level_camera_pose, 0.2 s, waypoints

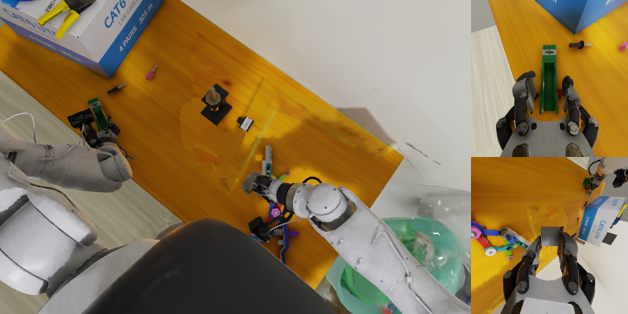R 45 873 143, -67 68 30, -57 -72 40, 32. L -442 996 368, -39 49 78, 90 1 44, 49. Camera 1039, 0 97 25, 100 0 0
R511718286433568530443428540032 L390749342461549578590501544049

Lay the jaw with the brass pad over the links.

R511718286433568530443428540020 L389750344461549578590502544048
